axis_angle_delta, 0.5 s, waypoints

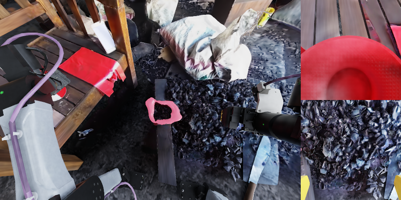R 269 -234 319, 47 -1 -88, -2 -100 0, 93. L 285 465 372, 37 72 -59, 89 -46 0, 76. Camera 102 21 700, 45 14 -88, 16 -98 -7

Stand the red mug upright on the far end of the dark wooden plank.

left position: -1.1 -2.6 3.9; rotation: -0.03 0.07 -1.00 2.1; gripper: 6.9
